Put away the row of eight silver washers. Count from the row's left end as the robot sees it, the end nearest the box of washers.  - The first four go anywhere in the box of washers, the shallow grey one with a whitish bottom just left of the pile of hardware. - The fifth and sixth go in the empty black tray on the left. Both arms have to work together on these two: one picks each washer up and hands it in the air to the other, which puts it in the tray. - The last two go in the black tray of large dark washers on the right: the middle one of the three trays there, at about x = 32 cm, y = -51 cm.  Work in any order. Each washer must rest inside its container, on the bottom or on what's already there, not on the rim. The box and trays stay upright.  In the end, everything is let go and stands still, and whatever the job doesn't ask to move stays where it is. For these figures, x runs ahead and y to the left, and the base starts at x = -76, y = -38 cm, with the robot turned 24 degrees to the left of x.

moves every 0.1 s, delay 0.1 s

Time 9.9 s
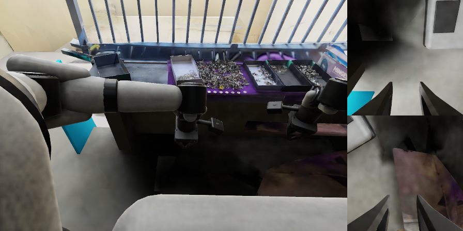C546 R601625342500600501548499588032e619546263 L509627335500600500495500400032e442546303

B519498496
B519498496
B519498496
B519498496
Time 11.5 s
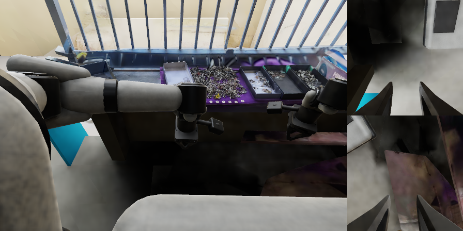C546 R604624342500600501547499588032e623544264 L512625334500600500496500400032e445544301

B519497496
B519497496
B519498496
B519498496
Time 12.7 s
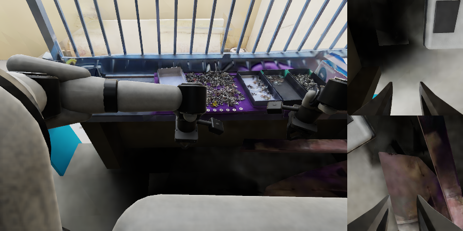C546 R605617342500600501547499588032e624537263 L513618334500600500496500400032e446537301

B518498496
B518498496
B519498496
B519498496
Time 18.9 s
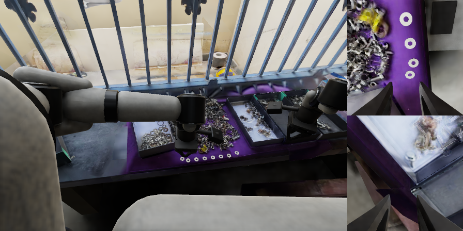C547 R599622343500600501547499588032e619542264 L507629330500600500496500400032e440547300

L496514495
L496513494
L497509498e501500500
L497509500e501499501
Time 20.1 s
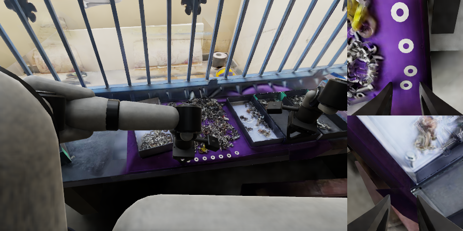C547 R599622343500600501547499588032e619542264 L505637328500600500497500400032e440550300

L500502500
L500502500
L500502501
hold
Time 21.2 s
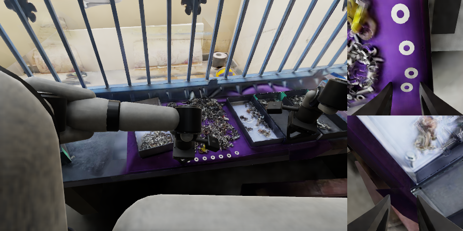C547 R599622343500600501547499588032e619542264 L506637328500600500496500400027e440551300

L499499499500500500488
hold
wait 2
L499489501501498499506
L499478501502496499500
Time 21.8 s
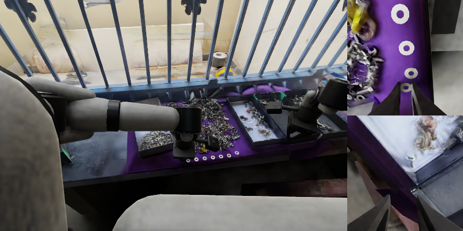C547 R599622343500600501547499588032e619542264 L506637328500600500496500400013e440550299

L496464502504493498500
L493453509506491498500
L483465517505491498500
L475482524504492498500
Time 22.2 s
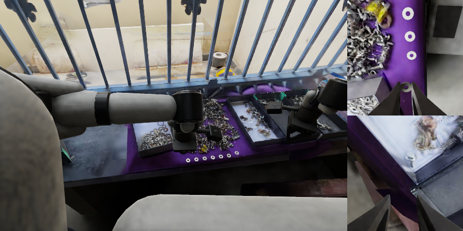C547 R599622343500600501547499588032e619542264 L505623329503600506504506400013e436547298

L473492524503493499500e486481491
L475495523503493499500e488482492
L474495529505493498500
L472499527504493498500
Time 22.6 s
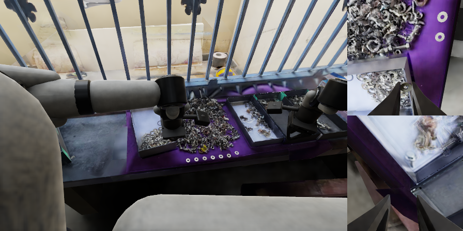C547 R599622343500600501547499588032e619542264 L496620339505599512513511402013e431542295

L471499527504493499500
L473500526504493498500
L474500527504493498500
L472500527504493499500
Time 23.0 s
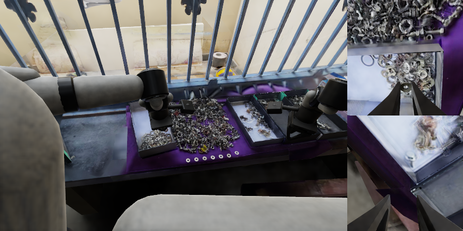C547 R599622343500600501547499588032e619542264 L487619349507598518522516404013e427540292

L472500527504493499500
L473499527504493498500
L473503526504493498500
L473508526504493498500
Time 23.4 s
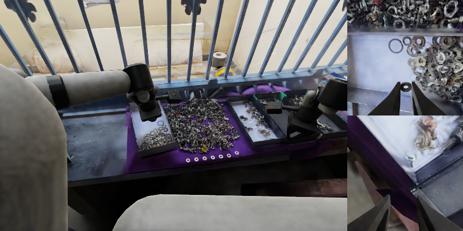C547 R599622343500600501547499588032e619542264 L477619360507597524531521407013e424541290

L474509524504494499500
L481514516502496499500
L489517510
L493517507
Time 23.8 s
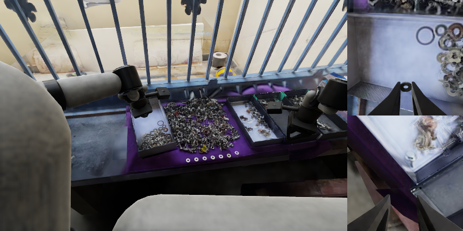C547 R599622343500600501547499588032e619542264 L469623368507596528537524410013e424543289

L498513506
L500509506
L499506505
L499505503
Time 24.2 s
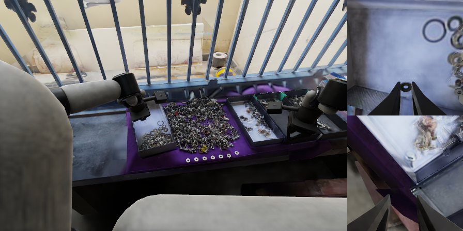C547 R599622343500600501547499588032e619542264 L466630370507596528538524410013e425547290

L500504503
L501506502
L500506502
L501506503
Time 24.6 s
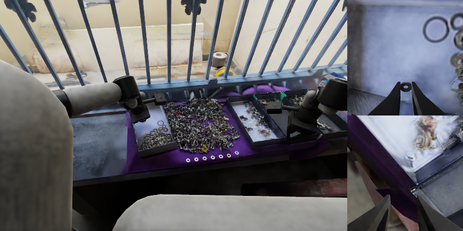C547 R599622343500600501547499588032e619542264 L466632370507596528538523410013e425548290

L500503504501499500520
L501500503501499500520
L500498503501500500512
L500498503
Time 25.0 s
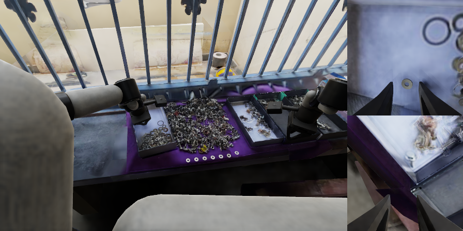C547 R599622343500600501547499588032e619542264 L466634370507596528538524411031e426549290

L499498502
L499498502
L500498502
hold
hold
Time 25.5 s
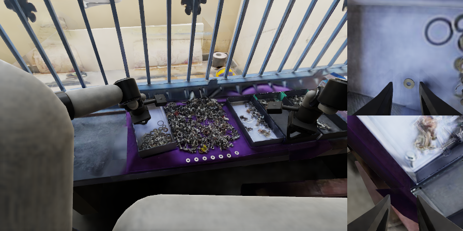C547 R599622343500600501547499588032e619542264 L466634371507596529538524411032e426549290

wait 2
L500487499499500500500
L501475498497501501500
L513465488495503502500
L523462478494504502500
L530479470493504501500
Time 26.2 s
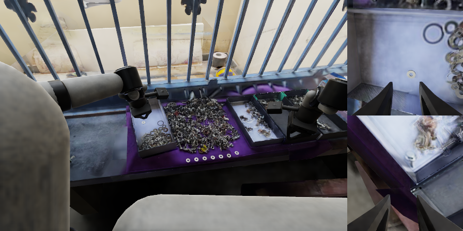C547 R599622343500600501547499588032e619542264 L467625370506596526537523410032e425544291

L527494471494503501500
L526503469494502502500
L521502479496502501500
L523501480497503500500
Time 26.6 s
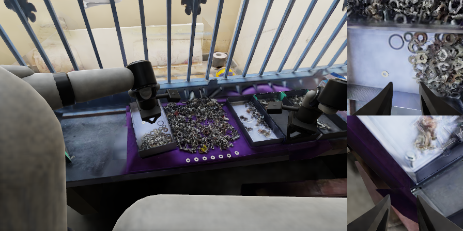C547 R599622343500600501547499588032e619542264 L479619359504598518532516407032e427541292

L523502475496502501500
L529503469494503501500
L522501479496503500500
L520502479496503501500
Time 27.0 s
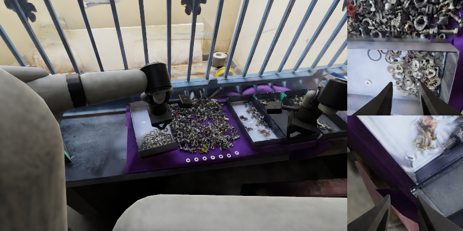C547 R599622343500600501547499588032e619542264 L488619351504599514529513405032e430543295

L522502474495502502500
L530502468494503501500
L524501478496503500500
L520503478496502501500e512502508
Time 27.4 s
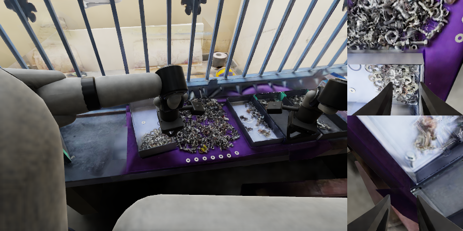C547 R599622343500600501547499588032e619542264 L496619343502600509526508404032e434545297

L522503474495502502500e515504509
L528502470494504502500
L519500482497503501500
L516514482497502500500
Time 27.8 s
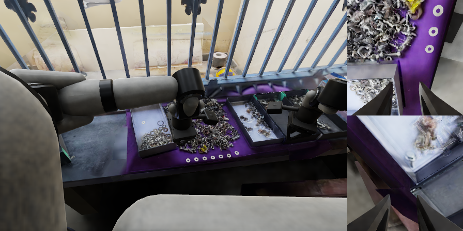C547 R599622343500600501547499588032e619542264 L504620334500600504523504403032e439549300

L515522482497501500500
L516524479496501500500
L510516486497501501500
L504516491
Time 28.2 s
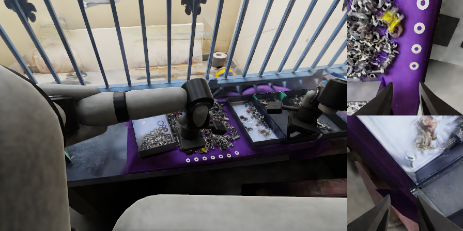C547 R599622343500600501547499588032e619542264 L510626329501600502522502402032e443555301

L500516496
L500517496e504494502
L501514497e504490504
L500506498
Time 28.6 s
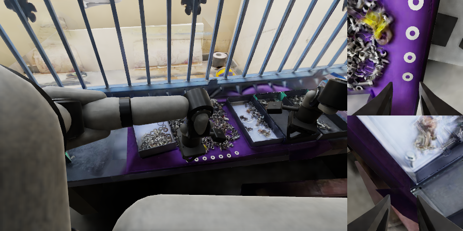C547 R599622343500600501547499588032e619542264 L510633327500600500521500402032e445556302

L501503501
L501506499
L500508499e504489504
L500507497e505486504
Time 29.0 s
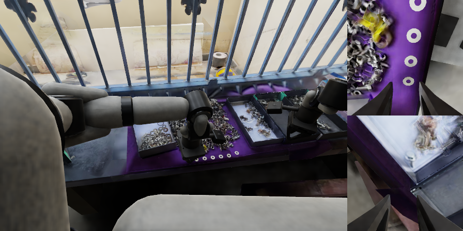C547 R599622343500600501547499588032e619542264 L511635327500600500521500402032e446555302

L499502499
L501501501
L501503498
L501503498e504490503
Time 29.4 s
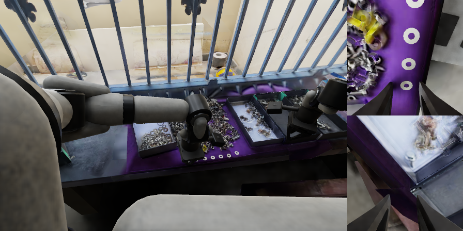C547 R599622343500600501547499588032e619542264 L510637327499600500521500402032e447552303

L501502498e504490503
hold
hold
hold
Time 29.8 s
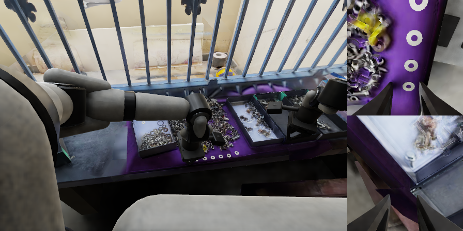C547 R599622343500600501547499588032e619542264 L511637327500600501521501402032e448549304

L500501498
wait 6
L500501500
hold
L500501500500500500478
L500501500500500500478
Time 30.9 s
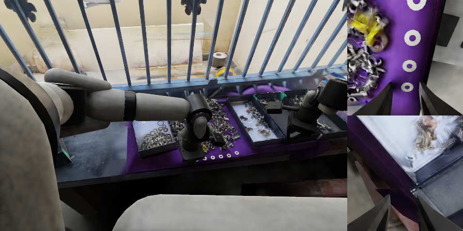C547 R599622343500600501547499588032e619542264 L511637327499600500521500402027e448549304

L499501501500500500489
hold
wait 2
L499488500502499499506
L500476500503498499500
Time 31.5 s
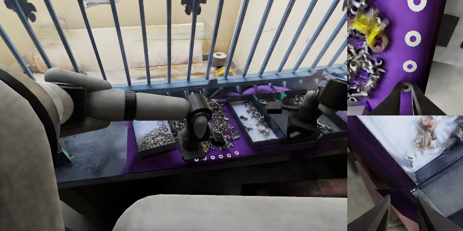C547 R599622343500600501547499588032e619542264 L511637327500600500521500402013e448549304

L494460504505497498500e487475497
L488450513507496498500e483461495
L477462524508496499500
L472483526506497499500
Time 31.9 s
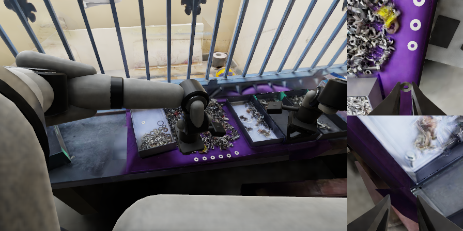C547 R599622343500600501547499588032e619542264 L508623329502600506525506403013e443541302

L470493526505497499500
L480495517504498499500
L481496517504498499500
L477498520504498499500
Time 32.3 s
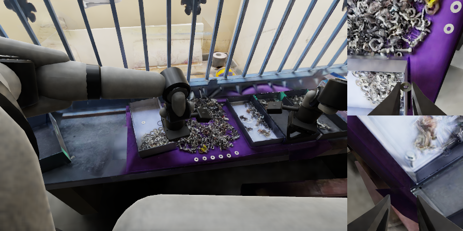C547 R599622343500600501547499588032e619542264 L499621338504599513529511405013e436534298

L469497526505497500500
L477496519504498500500
L479497517503498499500
L477498521504498499500
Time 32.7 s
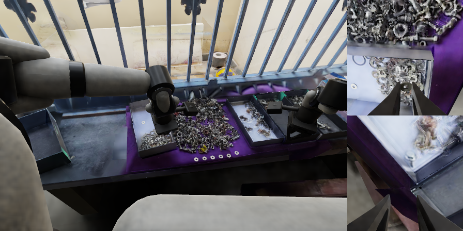C547 R599622343500600501547499588032e619542264 L491620345506598517531515406013e433531295

L468497527505496500500
L477497517503497500500
L479499517504498499500
L477500522505498499500
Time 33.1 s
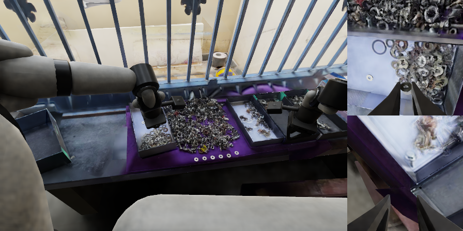C547 R599622343500600501547499588032e619542264 L482621353507597523535519408013e430529292

L468502525505497499500
L479500516503498499500
L487510509
L492517509501499500500
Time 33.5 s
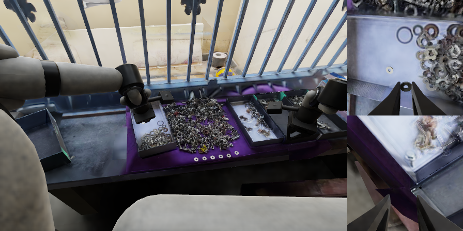C547 R599622343500600501547499588032e619542264 L472622361507596528537523410013e428529291

L492519508
L497514506
L498509508
L499505506
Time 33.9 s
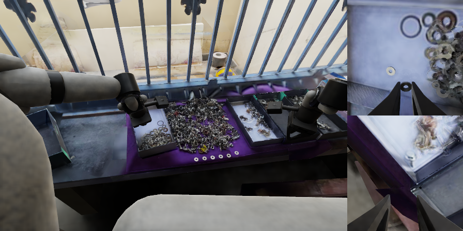C547 R599622343500600501547499588032e619542264 L468629363506596528538524411013e428533292

L502504504
L504504503
L504505503e498509500
L503505503e498509500
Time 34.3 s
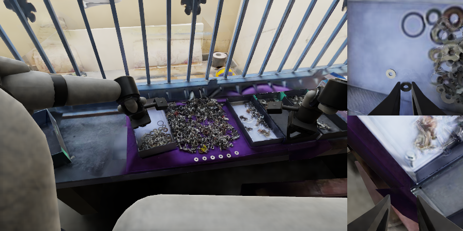C547 R599622343500600501547499588032e619542264 L467632364506596528538524411013e428535292

L501506500
L501506499
L502502501501500499520
L502500502501500500520
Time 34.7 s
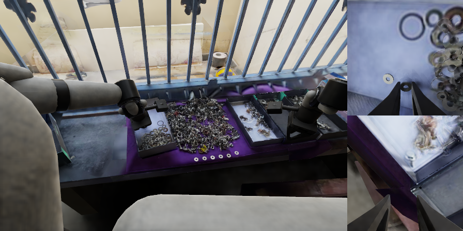C547 R599622343500600501547499588032e619542264 L468634364507596528538523411013e428537292

L501498503501500500512
L500497503
L500497503
L500497503
L500498502
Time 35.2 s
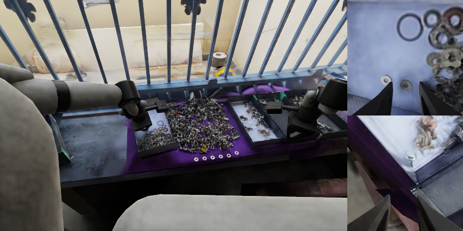C547 R599622343500600501547499588032e619542264 L468635363507596528538523411032e428538292

L500498501
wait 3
L501487500499501501500
L501475500497501501500
L515464491495503501500
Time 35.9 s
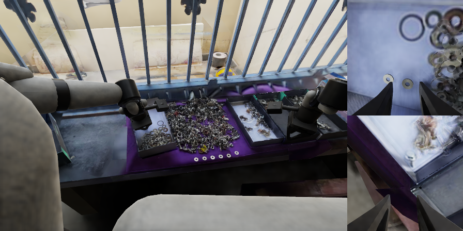C547 R599622343500600501547499588032e619542264 L468632364507596527537523410032e428536292

L524461481494504502500
L532476476494504501500
L530494475494503501500
L532504473493503501500
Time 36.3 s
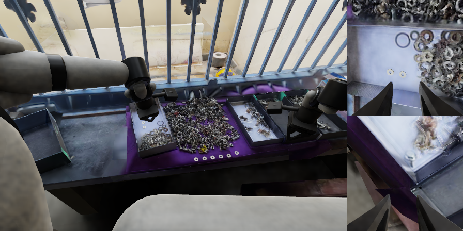C547 R599622343500600501547499588032e619542264 L475618361505597524534520408032e429528292

L524503480495502501500
L523502482496502501500
L526502478495502501500
L534502473494503500500
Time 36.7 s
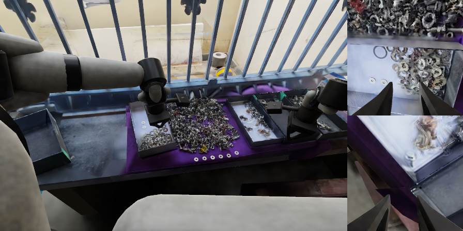C547 R599622343500600501547499588032e619542264 L485619352503599517531515406032e433530295

L526503480496503500500e507512507
L523503481496503501500e508512507
L526502479495502501500
L534501474494503500500
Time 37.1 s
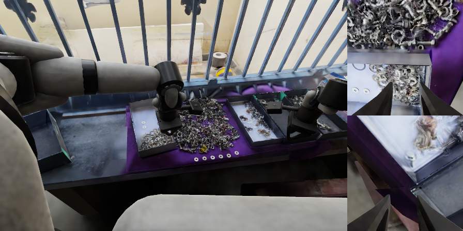C547 R599622343500600501547499588032e619542264 L493620346502599512528511405032e436533298

L526501481496503499500
L523502481496503500500
L525502478495502502500e520504510
L534502473494503501500e526504513
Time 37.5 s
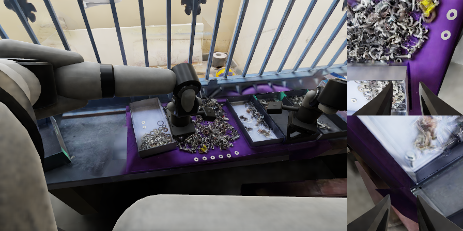C547 R599622343500600501547499588032e619542264 L504620338501600507525506403032e442538302

L524501483496503501500
L516512487497502501500
L513523486497501502500
L514527481496501501500e519509505
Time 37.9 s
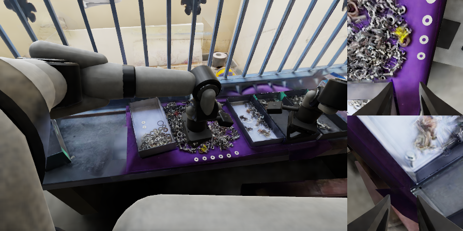C547 R599622343500600501547499588032e619542264 L515622333501600504522504403032e450540306

L513518483496502500500e516498504
L506512496
L503511502
L501515499
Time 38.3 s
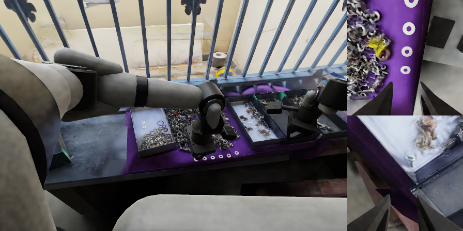C547 R599622343500600501547499588032e619542264 L518629328499600501521501402032e454542307

L501514496e506500501
L501511495e506496501
L501506496
L502506498
